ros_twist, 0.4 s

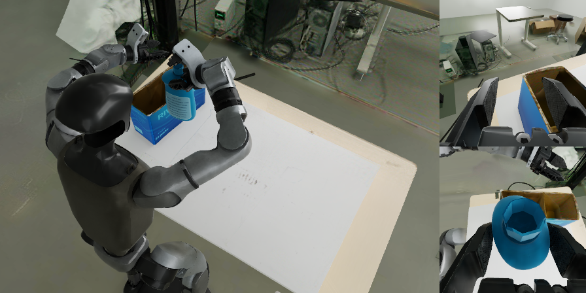R 301 19 327, 9 78 -62, 99 -13 -2, 56. L 465 207 221, 86 -41 -29, -43 -90 1, 51. Camera -276 -453 1083, 49 29 -82, 52 -85 0

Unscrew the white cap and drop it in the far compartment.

right_twist: {linear: {x: 0.034, y: 0.111, z: -0.001}, angular: {x: 0.01, y: 0.00, z: -0.04}}
right_gripper: {position: 0.019}
left_twist: {linear: {x: 0.006, y: 0.076, z: 0.013}, angular: {x: -0.08, y: -0.13, z: 0.01}}
left_gripper: {position: 0.051}
